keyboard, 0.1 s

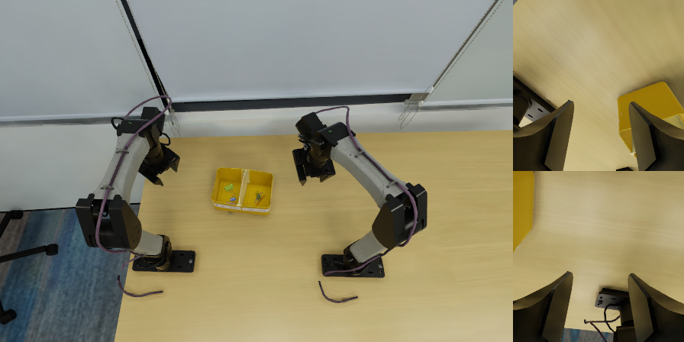R 183 824 421, -4 98 18, 98 1 19, 60. L -290 819 432, -16 98 11, 59 1 81, 59. Camera 989, 0 88 48, 100 0 0

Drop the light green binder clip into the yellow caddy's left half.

-
